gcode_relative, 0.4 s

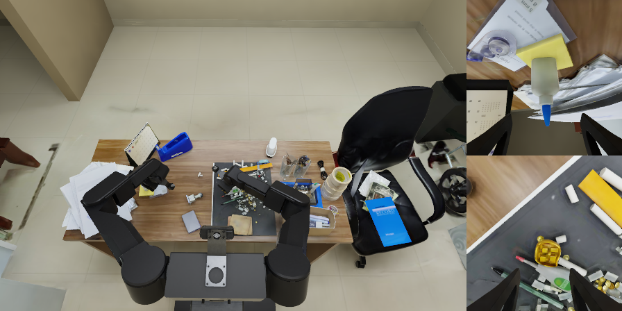R 477 -7 65, 13 18 -97, 79 -61 -1, 50. L 476 379 119, 18 56 -81, -95 32 1, 68. Camera -108 -45 1263, 54 0 -84, 1 -100 0

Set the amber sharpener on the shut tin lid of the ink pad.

T1 G91 G1 X1.2 Y2.2 Z-1.3 A-0.1 B-0.1 C0.0 S50.8
T2 G91 G1 X-1.6 Y-2.6 Z3.5 A-0.1 B0.1 C-0.4 S69.1
